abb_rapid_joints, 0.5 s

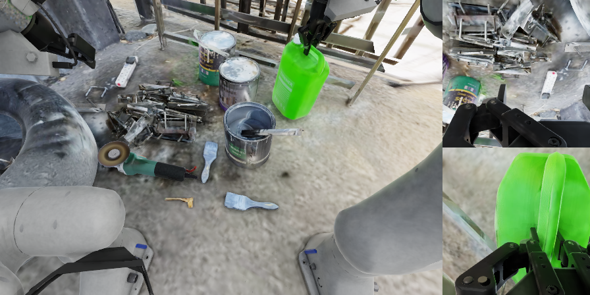R joints 10 11 -8 -105 0 117 -23, 613 -279 277, 1 -1 -100, -40 92 -1, 21. L joints 3 -63 7 -160 4 126 6, 349 369 392, 47 3 -88, 1 100 4, 88. Camera -97 4 701, 57 2 -82, 3 -100 -1
T_ROB_R: MoveAbsJ [9.6,10.7,-7.6,-104.6,0.2,116.6,-22.7], vmax, fine, tool0;
T_ROB_R: g_MoveTo 21.2;
T_ROB_L: MoveAbsJ [3.0,-62.5,7.2,-159.9,4.3,126.1,6.4], vmax, fine, tool0;
T_ROB_L: g_MoveTo 87.6;

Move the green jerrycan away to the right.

T_ROB_R: MoveAbsJ [7.3,-1.7,-8.3,-106.7,-0.6,110.9,-25.6], vmax, fine, tool0;
T_ROB_R: g_MoveTo 0.3;
